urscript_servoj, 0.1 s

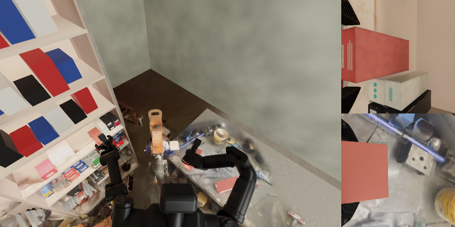R joints 72 -149 -51 -117 -158 -35 -68, 499 -151 47, 43 -26 -87, -50 -87 2, 82. L joints -33 22 19 -63 23 30 30, 595 675 15, 54 70 -47, 80 -61 0, 101. Camera -62 17 1206, 65 4 -76, 7 -100 1
servoj([1.2564, -2.6045, -0.8865, -2.0482, -2.7634, -0.6058, -1.1813]) # right
rq_move(51) # right
servoj([-0.5779, 0.3887, 0.3377, -1.1073, 0.3992, 0.5278, 0.5307]) # left
rq_move(4) # left

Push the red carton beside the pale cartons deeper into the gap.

servoj([1.1870, -2.5686, -0.9298, -2.0829, -2.7981, -0.5606, -1.2082]) # right
rq_move(154) # right
servoj([-0.4988, 0.3579, 0.3574, -1.2458, 0.4202, 0.5792, 0.5700]) # left
rq_move(5) # left
